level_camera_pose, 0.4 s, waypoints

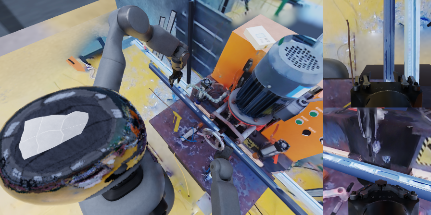R 396 981 297, 40 64 66, 85 1 -52, 0. L 93 895 677, -1 100 0, 78 0 62, 57. Camera 1016, 0 88 48, 100 0 0
R599745324540564566585501448000 L523724419499600500578500562057

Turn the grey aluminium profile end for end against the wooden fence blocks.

R602745326540564566585500448000 L523724419499600501578500562058
